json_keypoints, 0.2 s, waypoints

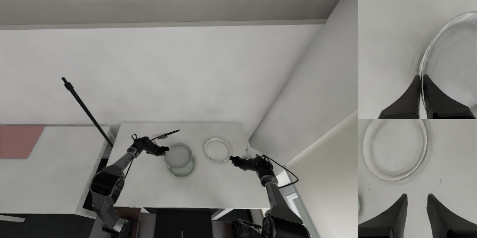R 305 -306 131, 43 15 -89, -29 -91 -30, 23. L 377 121 93, 19 -38 -91, -4 -93 38, 2. Camera -41 -6 921, 65 3 -76, 3 -100 -2
{"right": {"points": [252.9, -324.9, 237.5, 311.2, -286.9, 137.4, 298.5, -326.1, 124.4]}, "left": {"points": [353.3, 166.4, 202.2, 376.1, 110.9, 97.7, 377.0, 131.6, 89.2]}}

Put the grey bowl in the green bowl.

{"right": {"points": [250.4, -323.7, 242.4, 308.4, -285.3, 142.5, 296.5, -323.1, 129.7]}, "left": {"points": [346.7, 156.4, 196.0, 369.3, 100.7, 91.7, 370.3, 119.1, 84.0]}}
